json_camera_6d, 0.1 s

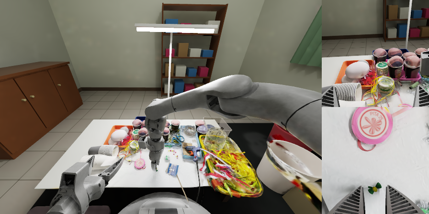R -29 355 660, -1 86 50, 33 -47 82, 34. L -234 230 488, 2 -16 99, 100 5 -1, 119. Base. Camera 673, 1 -86 -50
{"right": {"position": [-0.029, 0.355, 0.660], "rotation": [-0.943, -0.174, 0.282, 0.332, -0.471, 0.817], "gripper": 0.034}, "left": {"position": [-0.234, 0.230, 0.488], "rotation": [0.048, -0.986, -0.160, 0.999, 0.050, -0.009], "gripper": 0.119}, "base": [0.000, 0.000, 0.000]}

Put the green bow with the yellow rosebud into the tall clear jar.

{"right": {"position": [-0.028, 0.359, 0.660], "rotation": [-0.942, -0.178, 0.283, 0.334, -0.468, 0.818], "gripper": 0.034}, "left": {"position": [-0.234, 0.230, 0.488], "rotation": [0.048, -0.986, -0.160, 0.999, 0.050, -0.009], "gripper": 0.119}, "base": [0.000, 0.000, -0.001]}
